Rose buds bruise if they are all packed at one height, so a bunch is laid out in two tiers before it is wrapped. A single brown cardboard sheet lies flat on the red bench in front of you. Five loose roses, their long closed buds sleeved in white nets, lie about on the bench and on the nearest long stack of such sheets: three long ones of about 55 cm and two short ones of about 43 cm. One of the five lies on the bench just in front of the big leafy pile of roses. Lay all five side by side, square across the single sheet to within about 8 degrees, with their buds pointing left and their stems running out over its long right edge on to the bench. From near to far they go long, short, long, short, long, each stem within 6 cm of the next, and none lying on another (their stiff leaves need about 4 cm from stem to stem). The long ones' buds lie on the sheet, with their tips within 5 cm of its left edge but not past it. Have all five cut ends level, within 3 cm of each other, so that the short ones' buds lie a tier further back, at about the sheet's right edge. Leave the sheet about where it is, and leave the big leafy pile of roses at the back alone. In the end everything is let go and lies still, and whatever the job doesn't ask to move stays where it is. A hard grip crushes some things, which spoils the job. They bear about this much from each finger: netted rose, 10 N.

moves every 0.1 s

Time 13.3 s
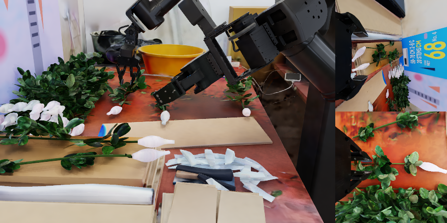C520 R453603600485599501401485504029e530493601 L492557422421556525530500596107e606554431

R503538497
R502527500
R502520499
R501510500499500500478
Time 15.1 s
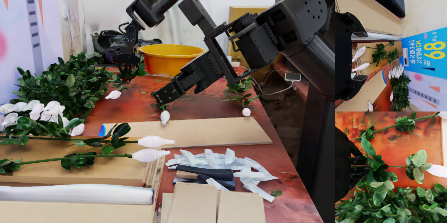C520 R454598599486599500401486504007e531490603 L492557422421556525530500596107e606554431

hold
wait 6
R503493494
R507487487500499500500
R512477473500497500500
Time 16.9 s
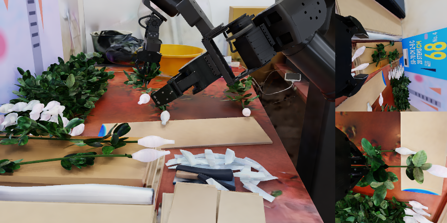C520 R477589557485599499402485487007e530478603 L490559423421557522527501596100e605554430

R518535469499496499500e488527485 L483511520501494500484e491504505
R512542485e492532488 L480513527501494500471e488504508
R507542491 L480514526500493499479
R503534497 L480513528501494499473
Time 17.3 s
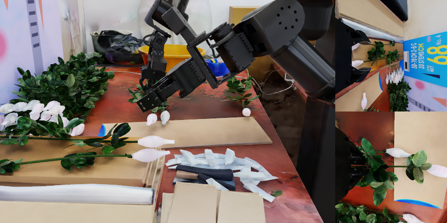C520 R480604552486599498402486485007e526488598 L483564431419557513516501599068e601555436

R503526497 L482512526501495500483
R501519499 L487509518501496500484
R501516498 L491507513501498500492e495501498
R501509498 L495503505500499500495e497500490
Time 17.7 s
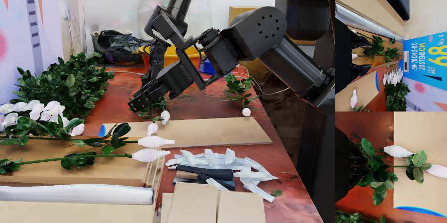C520 R480611552486599498402486485007e526492596 L478567438418557510511499599050e598557441

R501504498
R500501498
R500501498
R500501498
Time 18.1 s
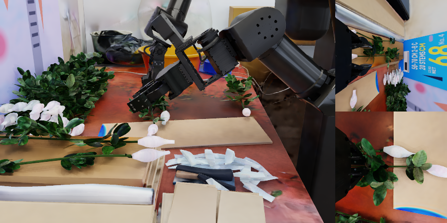C520 R481611552486599498402486485007e526493595 L478567438418557509511500599050e597557439

R500501498
hold
hold
hold
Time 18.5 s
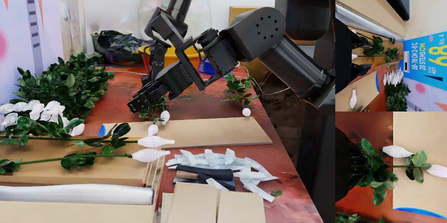C520 R481612551486599498402486485007e526493595 L478567438418557509511500599050e597557439

hold
R500500500500500500514 L492504501500500499500
R500500500500500500514 L483507502500500497500
R500499500500500500511 L470512505499500496493
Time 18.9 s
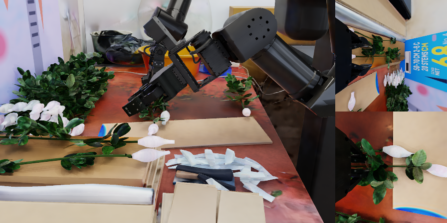C520 R481612551486599498402486485018e526493595 L473570438420560509511500599049e591557438

L460514506499500496493
R500488500 L456517507499500494490e451498491
R500477500 L454517506499500494494e449494490
R498468503 L453517504499500495491
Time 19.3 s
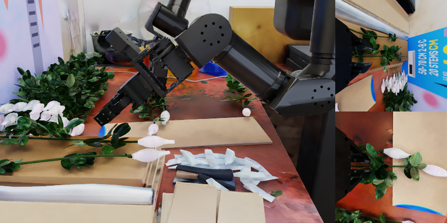C520 R481606551487599498402486485020e526489597 L456577440425566507510500599038e573556436

R498464504 L454518506500500495494
R506460509 L459521506500500495493
R514457514499501500500 L464522507499501496500
R534468523497503499500 L475523506e479491493
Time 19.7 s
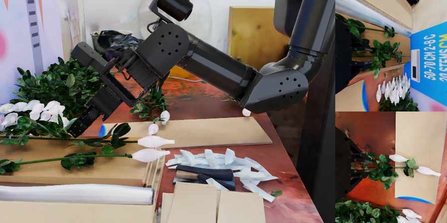C520 R486591555487599497402486486020e532480606 L441586442430571507510500599031e558552437

R549480529496504498500 L482520504e488494490
R560494531496504496500 L489517499
R560498530495504497500 L492514502
R562500530495504497500e566507540 L496507502500500500475
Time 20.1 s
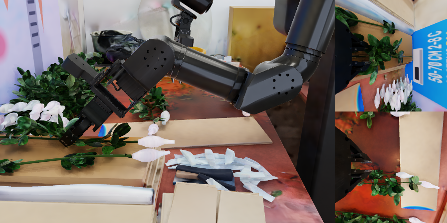C520 R508588567490599491401489491020e553478622 L436592442430571507510500599027e555551434

R563500529495504497500 L499503502500500500475e499498490
R562501528495505497506 L500499502500500500484e500498487
R555501524494505497506
R537501513495504498500
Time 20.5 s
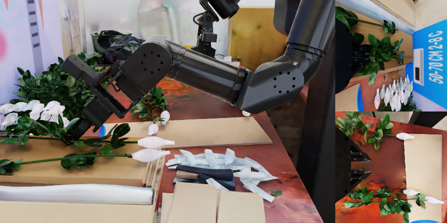C520 R530589579494599486400493496025e592489631 L436593442430571507510501599006e555550431

R540501515495505499500
R553500523495504498500
R566504530495507496500 Le500498488
R564503533496506496500 Le500497486
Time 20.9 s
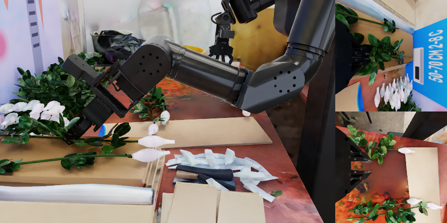C520 R547588585494598480400494500026e624496623 L437593443430571508510499599006e555550430

R561502532497505496500 L499491496
R557502530497505496500 L500482501
R543502522497504497505e529486476 L502466501502500504500
R530501516498503497505e519493483 L505458500502500506500
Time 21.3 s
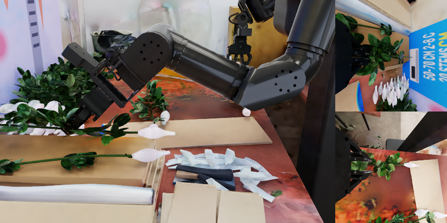C520 R568589596497597475400498505027e642488612 L437586442429570507511500599006e554549429

R514500508 L507467499501500505500
R505500503 L507477500500500504500e507500486
L505490500e505499487
L503497499
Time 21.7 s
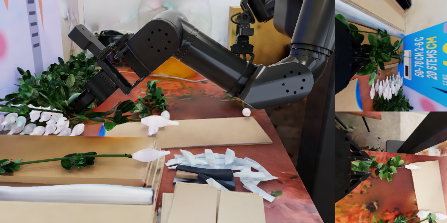C520 R572589598498597474400499506031e644487610 L439575441425566507510500600006e557549426

L502501502
L502501502
L502501502
L502501502
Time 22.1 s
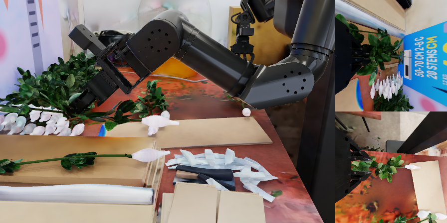C520 R572589598498597474400500506031e644487610 L439575442425566508510500599006e557549426

hold
hold
hold
hold
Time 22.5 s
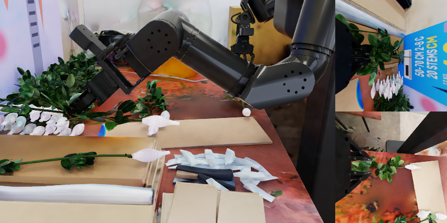C520 R572589598498597474400500506031e644487610 L439575442425566508510500599006e557549425

hold
L506499509500503501500
L512498518500505501500
L524497533501510501500
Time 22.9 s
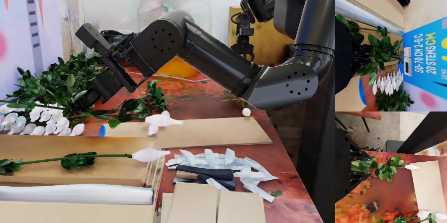C520 R572589598498597474400500506031e644487610 L442574447425565512515500599006e560550425

L532495543501513501500
L538495550500516501500
L540495553500517502500e518502487
L540496555500517501500e515500487
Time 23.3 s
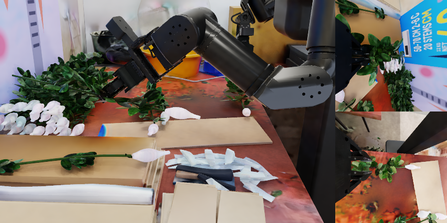C520 R572589598498597474400500506031e644487610 L457572467428563528537500593006e567552422

L540498554500517501500
L539499556500518501500
L539502556500519500500
L537503557499520500500
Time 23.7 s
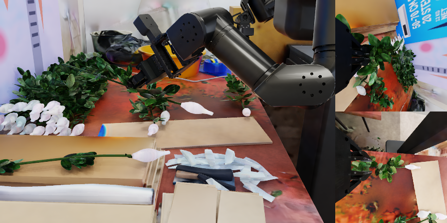C520 R572589598498597474400500506031e644487610 L472572489437563546559501581006e569551419

L535503557499520500500
L533504558498520500500
L533507558498520500500
L531510558498521499500
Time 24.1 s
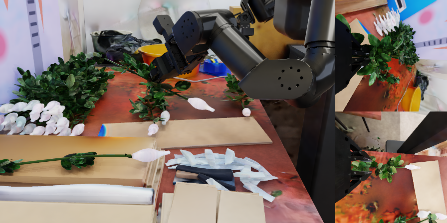C520 R572589598498597474400500506031e644487610 L486575513453564560579501561006e562550420

L531513558497521498500
L528513558497521499500
L528515559497522499500
L525520555496520498500
